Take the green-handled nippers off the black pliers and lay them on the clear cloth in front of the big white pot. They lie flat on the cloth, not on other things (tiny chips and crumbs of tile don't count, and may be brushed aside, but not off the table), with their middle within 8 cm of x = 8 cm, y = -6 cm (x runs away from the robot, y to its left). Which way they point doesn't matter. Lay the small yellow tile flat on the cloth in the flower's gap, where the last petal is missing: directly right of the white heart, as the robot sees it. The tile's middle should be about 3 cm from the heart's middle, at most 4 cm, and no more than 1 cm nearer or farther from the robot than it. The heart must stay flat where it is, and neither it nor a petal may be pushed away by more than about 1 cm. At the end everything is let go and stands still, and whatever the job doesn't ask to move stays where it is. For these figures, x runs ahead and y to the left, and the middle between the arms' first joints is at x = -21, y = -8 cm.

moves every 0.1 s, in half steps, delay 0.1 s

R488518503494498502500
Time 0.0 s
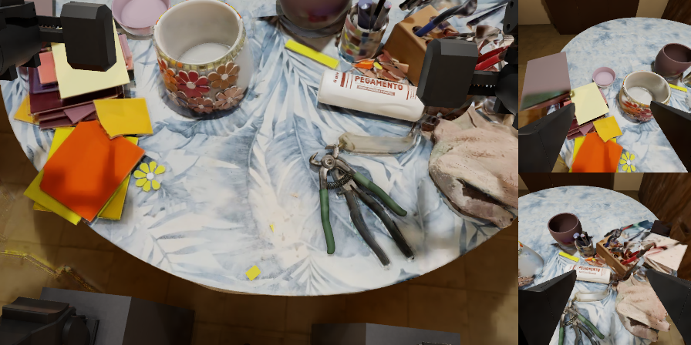C570 R563604320507566575600499491087 L440602333506564577600501491086

R454562505476492509500
R412618497453486517500
R378658475433484518500
R367674443422484510500
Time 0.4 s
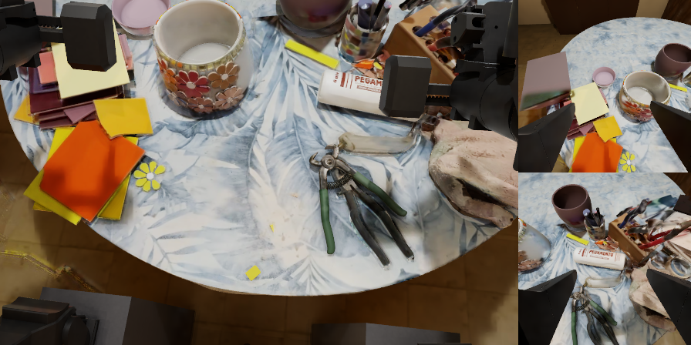C570 R547624318496585553600506498086 L440602333506564577600501491086

R375666417420486500500
R398640401427488490500
R429602408443492485500
R461558438467494488500
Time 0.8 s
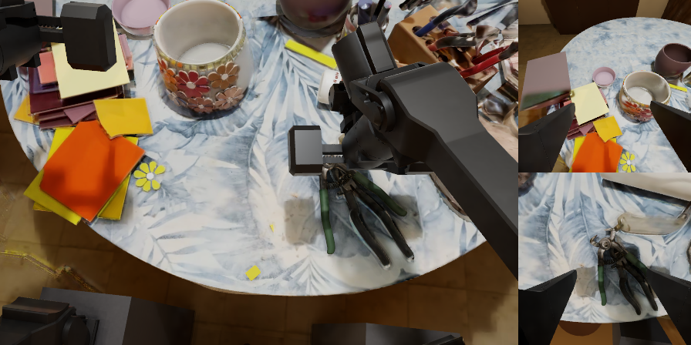C570 R528649302496599510600503504086 L440602333506564577600501491086

R487522475488498495500
R498504496
hold
hold
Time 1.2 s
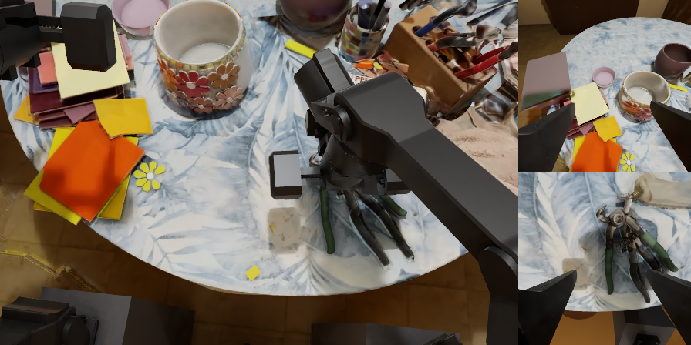C570 R525654296500600499600500505086 L440602333506564577600501491086

hold
R500508500500500500460
R498518500500500500460
R498524498500500500460
R498526498498500500472
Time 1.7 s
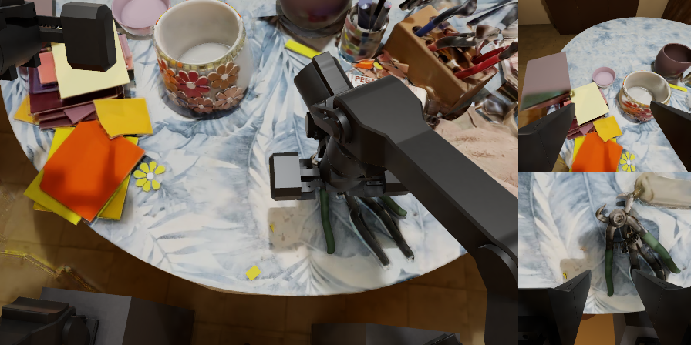C570 R525657296500600499600500505029 L440602333506564577600501491086

R500524498500498500494
R500524498
R500524498
R498524500
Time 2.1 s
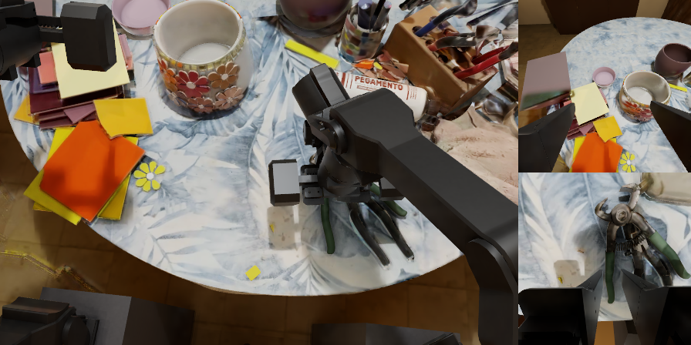C570 R525661296500600500600500505022 L440602333506564577600501491086

R500526498
R500524500
R500524500
R500524500
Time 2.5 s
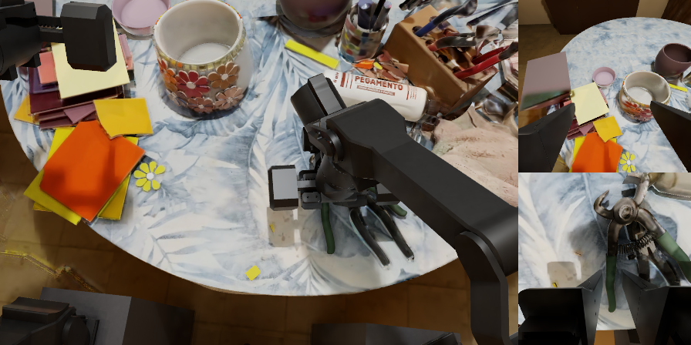C570 R525666295500600500600500506022 L440602333506564577600501491086

R500520498
R500514500
R500510500
R500508500
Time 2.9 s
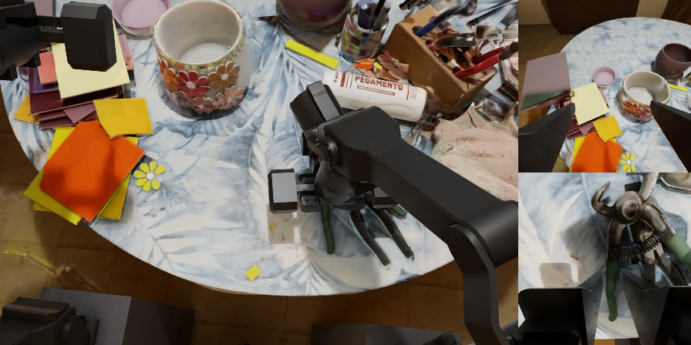C570 R525669295500600500600500506022 L440602333506564577600501491086

R500506498498500500479
R500502500498500500479
R500500500500500500489
R500500502500500500489
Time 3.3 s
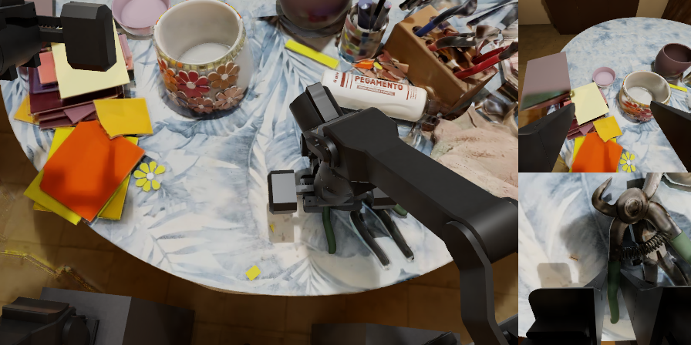C570 R525670295500600499600500506012 L440602333506564577600501491086

R500500500500500500489
R500492500
R500486500
R498468500
R494452504
R482446507
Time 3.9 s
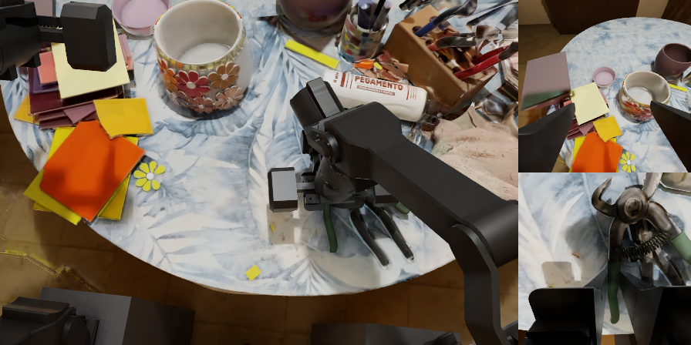C570 R525665295500600498600500506012 L440602333506564577600501491086

R472446508
R482466505
R494488504
hold
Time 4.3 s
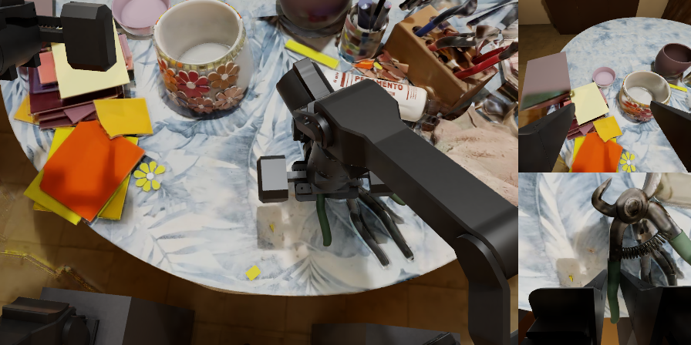C570 R521658296500600498600500505012 L440602333506564577600501491086

hold
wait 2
R486498507
R445500523500500502490
R398506538498500502490
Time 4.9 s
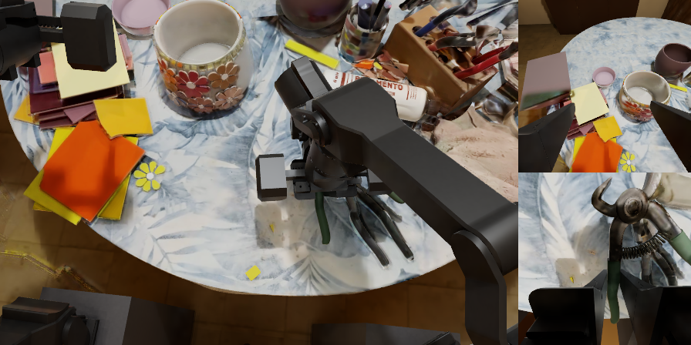C570 R519658298501600499600500506012 L440602333506564577600501491086

R362516540496500504490
R351528528
R367532513496500502490
R412524501
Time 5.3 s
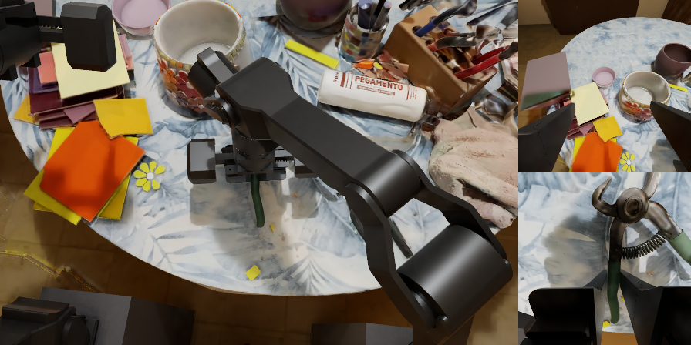C570 R493663304499600497600501506012 L440602333506564577600501491086

R464510502
R494502500
hold
hold
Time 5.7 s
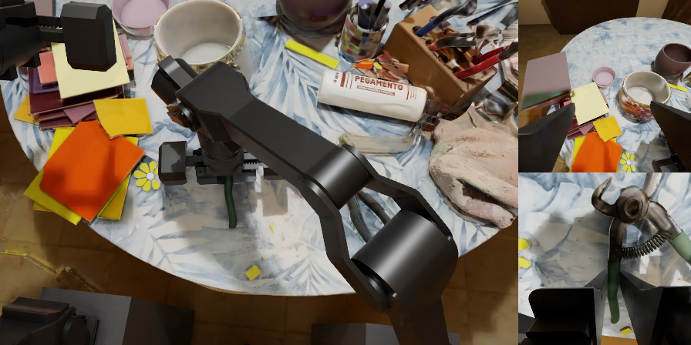C570 R486665304500600496600501506012 L440602333506564577600501491086

hold
R500506502
R500514502
R502518502
R502518500502500500490
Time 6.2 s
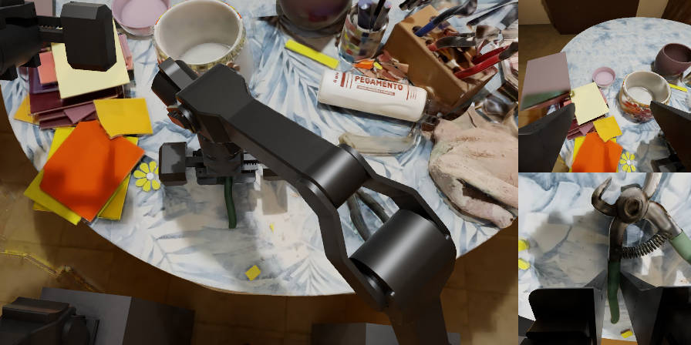C570 R485667304499600496600501506012 L440602333506564577600501491086

R502514500
R500512500
R498508500
R500506500
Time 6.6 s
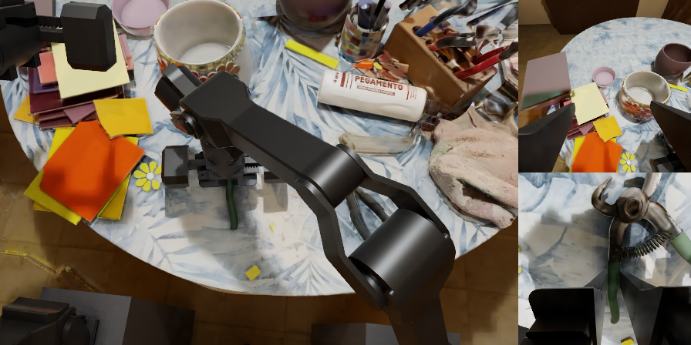C570 R486670304499600497600501506012 L440602333506564577600501491086

R500504498500500500514
R500502498500500500511
R500500500500500500511
hold
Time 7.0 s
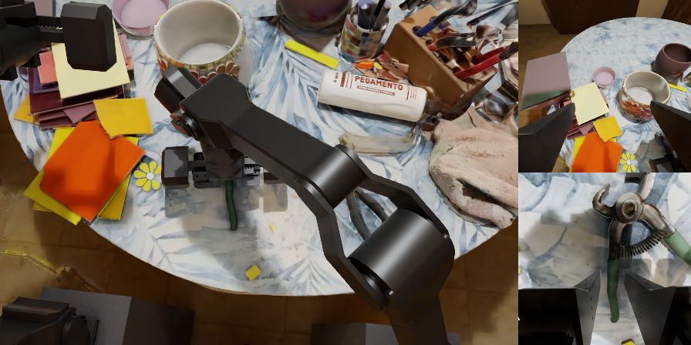C570 R485670304499600497600501506018 L440602333506564577600501491086

hold
hold
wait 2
R500490500
R500478500
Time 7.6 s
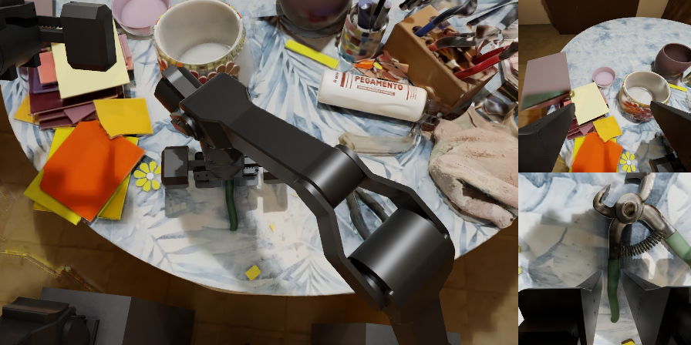C570 R485669305499600497600501506023 L440602333506564577600501491086

R506464500498500500528
R512454501500500500528
R546440507506500500516
R579432512512500497500
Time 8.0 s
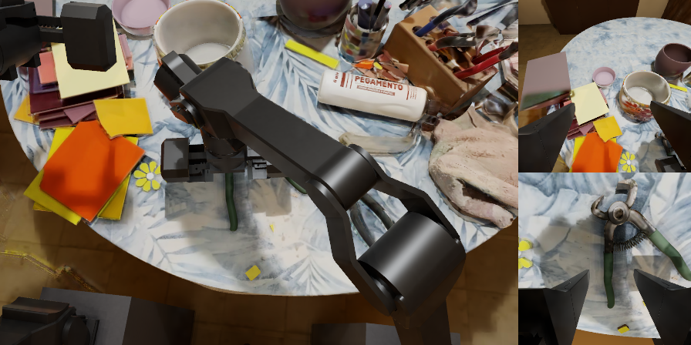C570 R489660305499600498600501506051 L440602333506564577600501491086

R595428517516500499500
R595426515516500499500
R593426513514500497500
R595426515516500497500
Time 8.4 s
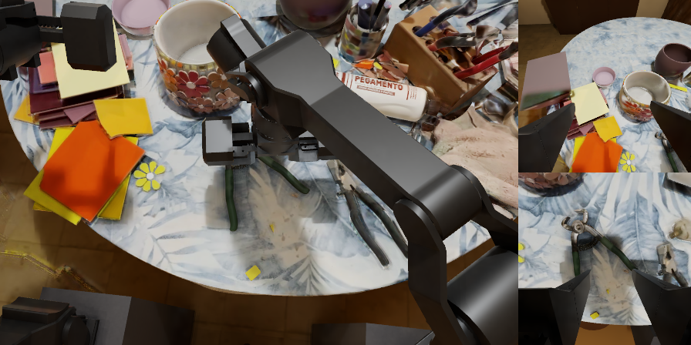C570 R505647308499600508600500506050 L440602333506564577600501491086

R595426515516500497500
R595428515516500499500
R593426515514500499500
R593426515514500499500
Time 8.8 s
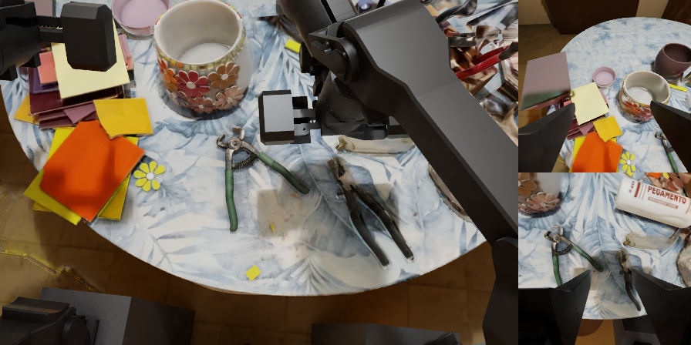C570 R526631312500598519600499505050 L440602333506564577600501491086

R593426515516500497500
R595426515516500497500
R593426515516500499500
R593426515516498499500
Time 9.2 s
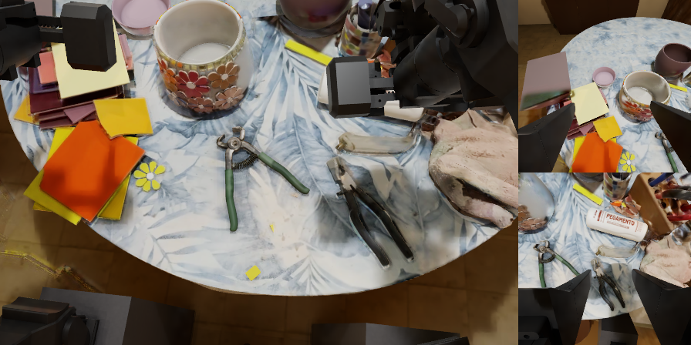C570 R545616316501595530600498505050 L440602333506564577600501491086

R569442512516498497500
R546458507514500497500
R520482503508500500500
R508494502
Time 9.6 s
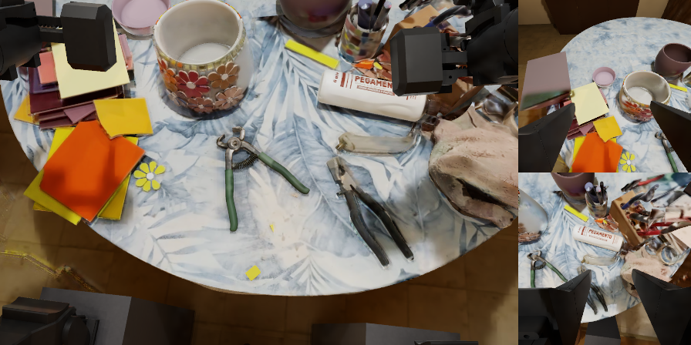C570 R556607318501592539600497505050 L440602333506564577600501491086

hold
hold
hold
L508506500498502500500
L534524496492508498500
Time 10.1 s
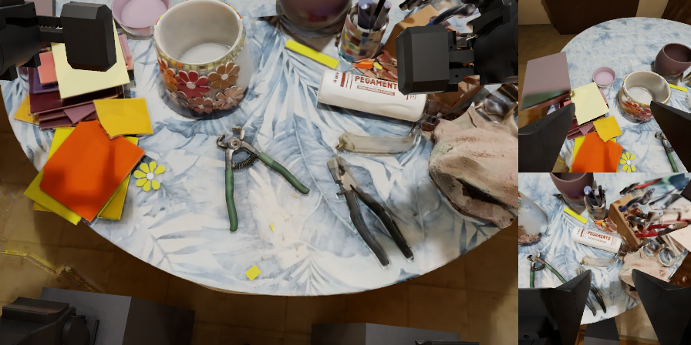C570 R555607318501592539600497506050 L440603333506564577600501491086

L570548490482518497500
L601572476472526498500
L624588459466534500500
L639602436460538504500
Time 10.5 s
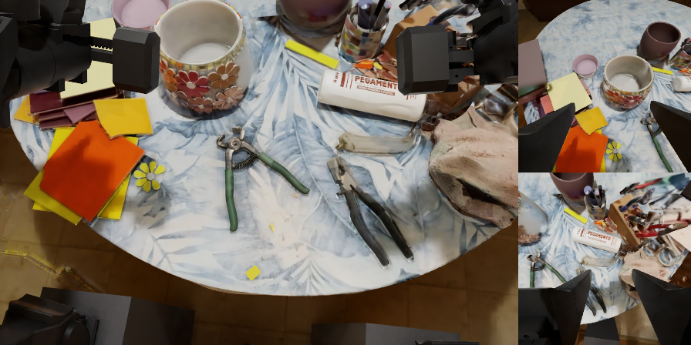C570 R555607318501592539600497506050 L455613330516574566597499477086

L643608412459542510500
L636610386457544514500
L617608367457542520500
L596602354461542526500
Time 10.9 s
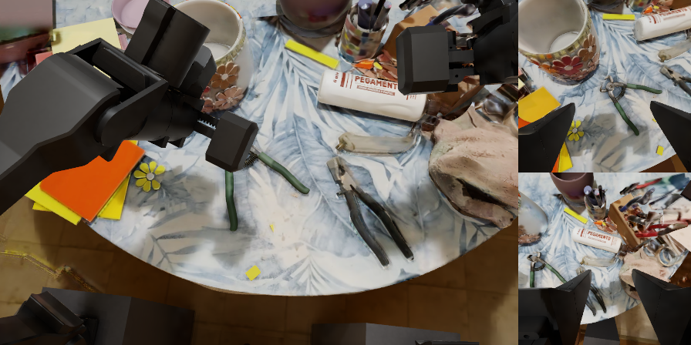C570 R555607318501592539600497506050 L485637307524592531585495448086

L570594350465540528500
L546582357472536530500
L525568372478532529500
L510554393485526527500
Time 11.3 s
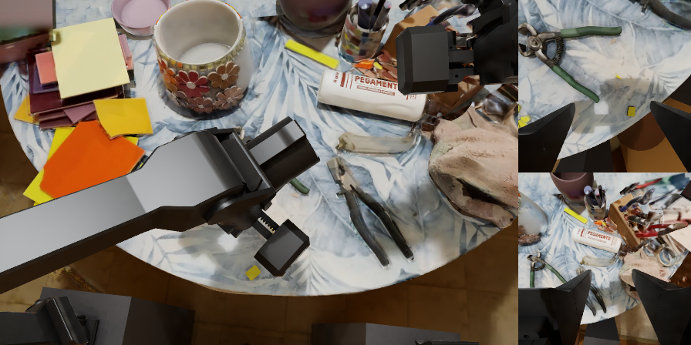C570 R555607318501592539600497506050 L495652282511599509571498430086

L502538420489520519500
L499520454495510510500
L499508482498504504500
hold
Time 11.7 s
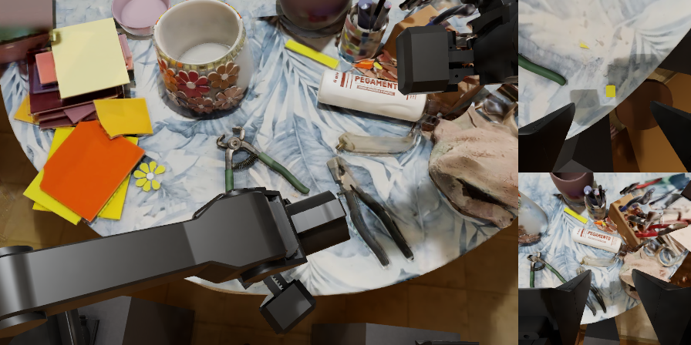C570 R555607318501592539600497506050 L496659268500600502562501422086

hold
hold
hold
L498510500498498500460
L498520500498498500460
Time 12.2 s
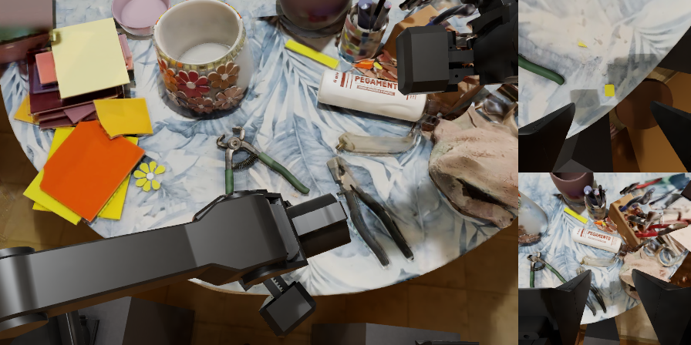C570 R555607318501592539600497506050 L496659268500600502563501422079

L498526500498496500460
L500526500498496500476
L500526500
L500528500
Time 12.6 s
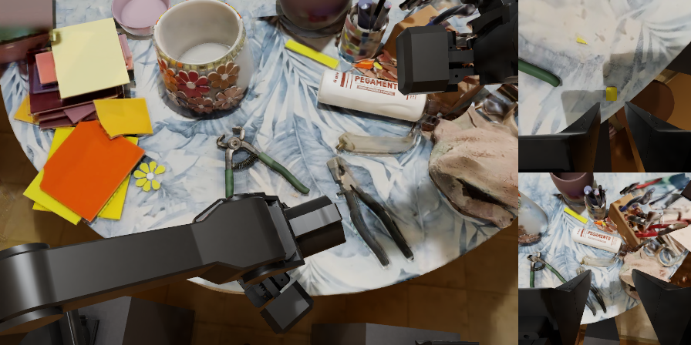C570 R555607318501592539600497506050 L495664268500600501564501423027

L500528500
L500526500
L500520500
L500514500
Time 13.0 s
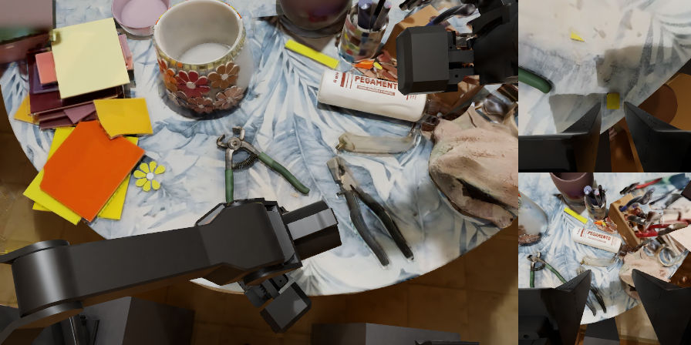C570 R555607318501592539600497506050 L495669268500600501564501424025

L500510500
L502506500
L502502500500498500483
L500500502500498500483
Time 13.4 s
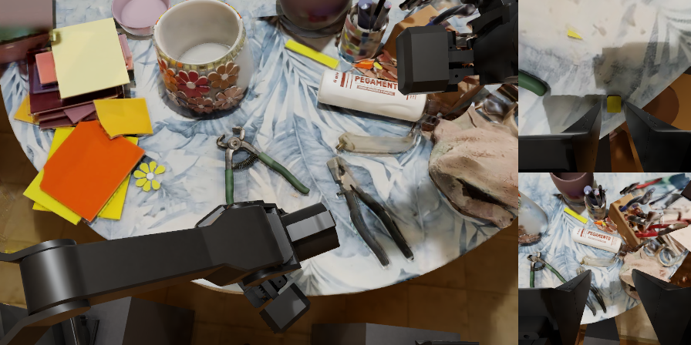C570 R555607318501592539600497506050 L495671267500600500565500424014

L500494502500498500494
L498496500
hold
hold
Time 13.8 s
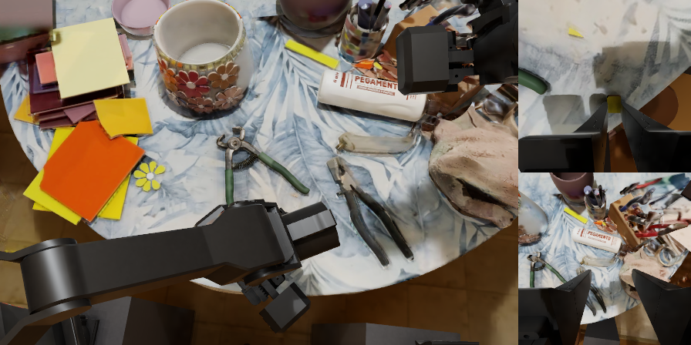C570 R555607318501592539600497506050 L495670268499600500565501424012

L502490500
L502482502
L500474502500486500500
L498470504500472500500
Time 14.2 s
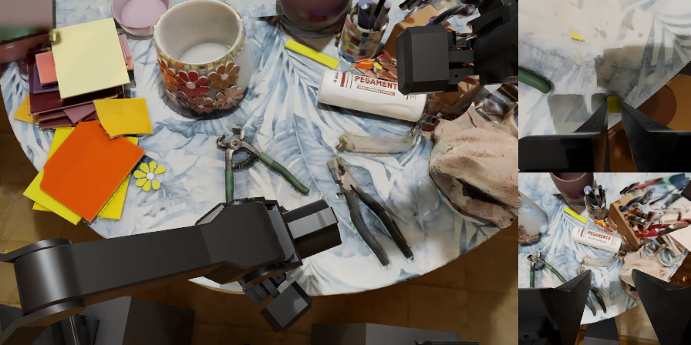C570 R555607318501592539600497506050 L495668268499600500567501426012

L494468508500462500500
L491468513500458500500
L487470515500458500500
L485472517502458500500
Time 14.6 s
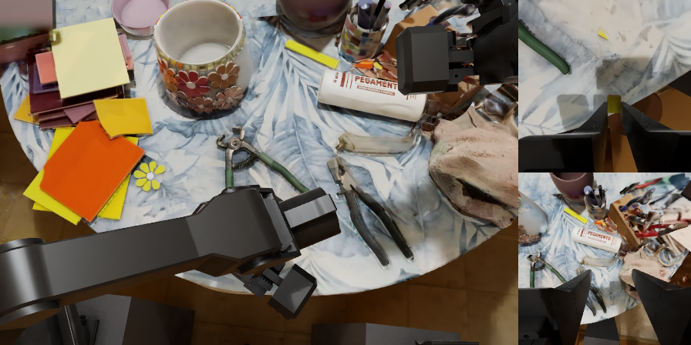C570 R555607318501592539600497506050 L494662269499600500583501444012

L491484511502476500500
L496494504500492500500
hold
hold
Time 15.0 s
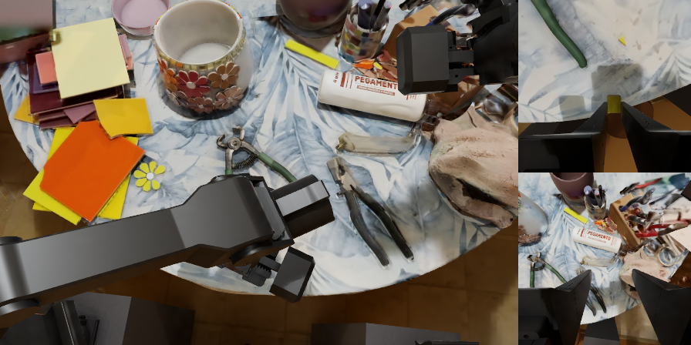C570 R555607318501592539600497506050 L492659271499600501590502457012

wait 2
L500500502500496500500
L497502510500486500500
L491504523500472500500
L484506533500458500500
L480508543500446500500
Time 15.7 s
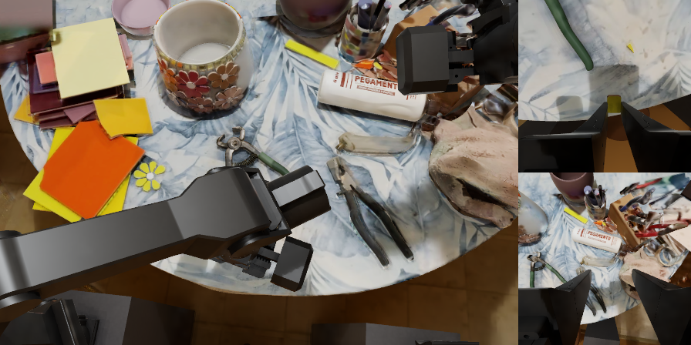C570 R555607318501592539600497506050 L491660274499600501595502469012

L475510549500436500500
L467512554498428500500
L463512558498422498500
L457512560500418498500
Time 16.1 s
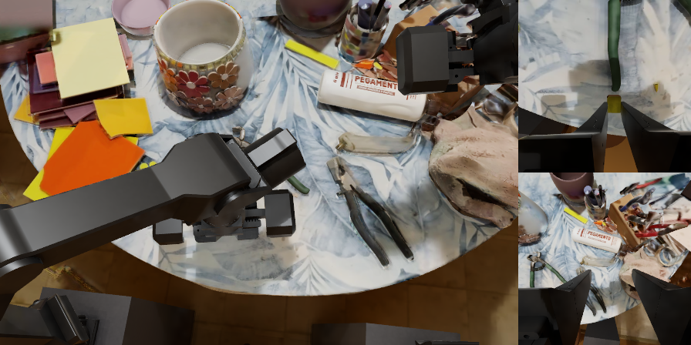C570 R555607318501592539600497506050 L486661285498600500599501514012

L453512559500414500500
L449512555498414500500
L449512553498416498500
L445512549498418498500
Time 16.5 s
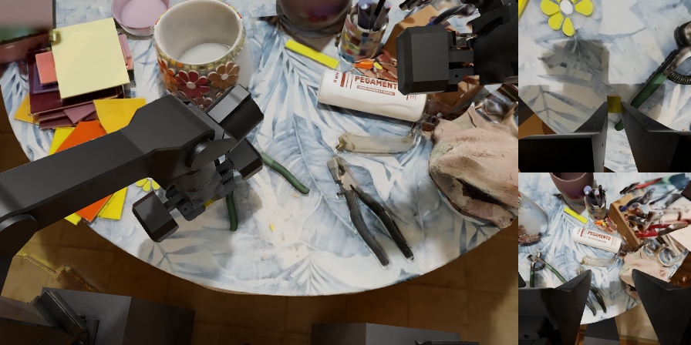C570 R555607318501592539600497506050 L477664296499600500575501567012

L446510543500424500500
L450510535500430500500
L456510529498440500500
L461508522498452500500
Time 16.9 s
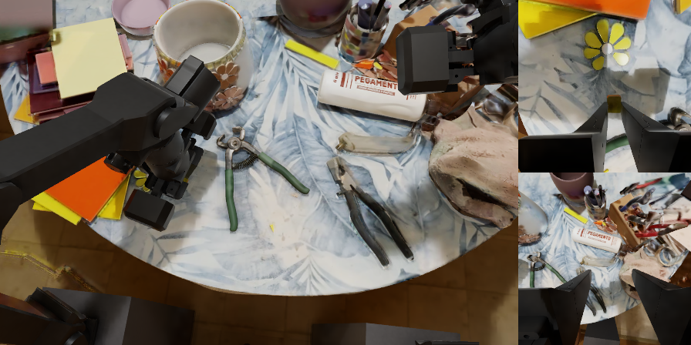C570 R555607318501592539600497506050 L466666305500600499532501595012

L471506516500464500500
L484504509500478500500
L492502502500490500500
hold
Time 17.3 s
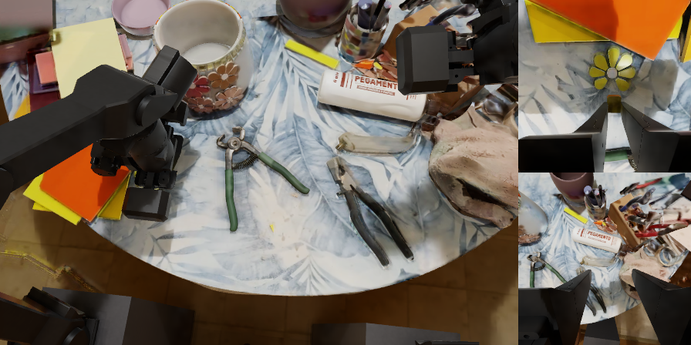C570 R555607318501592539600497506050 L461667308500600499511501599012

hold
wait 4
L500510500
L500520500
L502520500
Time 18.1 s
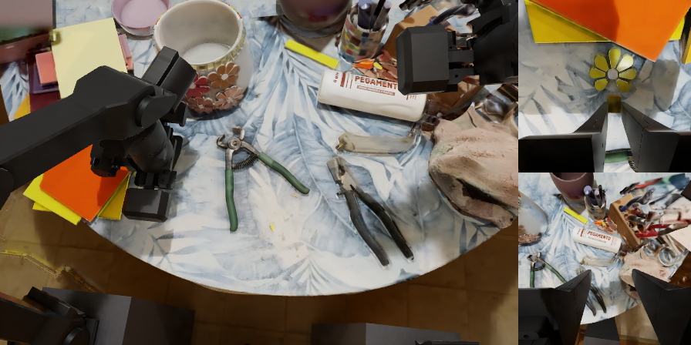C570 R555607318501592539600497506050 L461668308500600499510501599012

L502514500
L500508500
L500506500
L500504500500500502511
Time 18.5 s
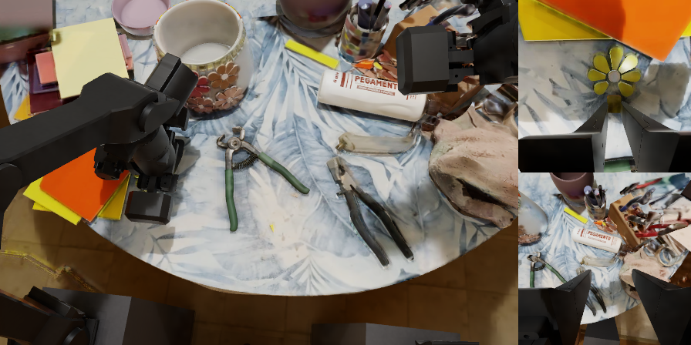C570 R555607318501592539600497506050 L461670307500600499511501599012

L500502500500500502511
L500500500500500500507
hold
hold
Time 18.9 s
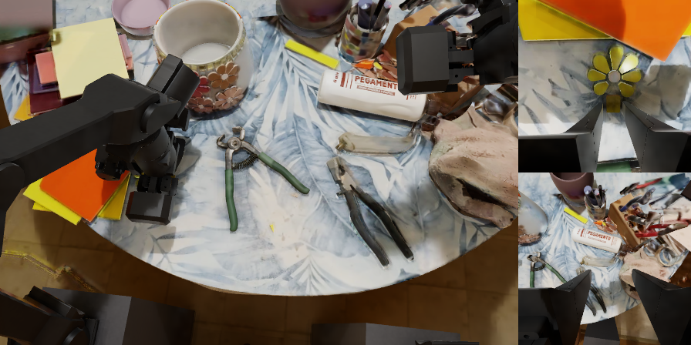C570 R555607318501592539600497506050 L461671307499600499511501599022

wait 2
L500490500
L500480500
L500462502502500500528
L500450500500500500528
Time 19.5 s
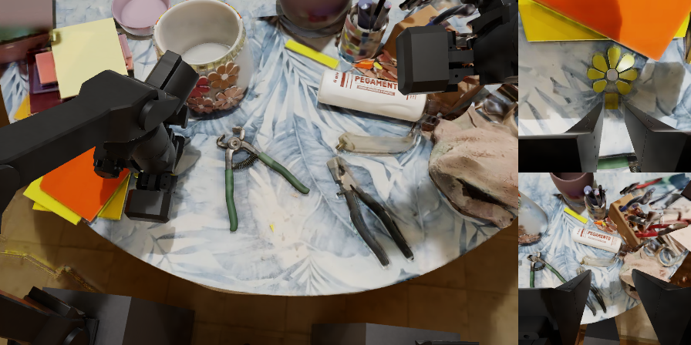C570 R555607318501592539600497506050 L461668308499600499510501599028

L500438502500500500516
L500432500
L500436500
L500444500
